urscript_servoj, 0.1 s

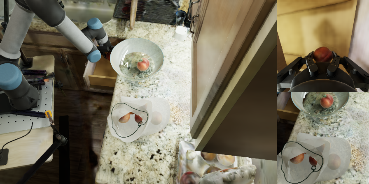R joints -159 -49 118 -170 -99 128, 495 293 -110, 24 -7 -97, -92 29 -25, 67. Camera 490 -757 1121, 9 52 -85, 98 -18 0
servoj([-2.7751, -0.8586, 2.0560, -2.9663, -1.7261, 2.2305])
rq_move(54)

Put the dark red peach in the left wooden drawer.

servoj([-2.7824, -0.8069, 2.0402, -2.9966, -1.7213, 2.2246])
rq_move(50)
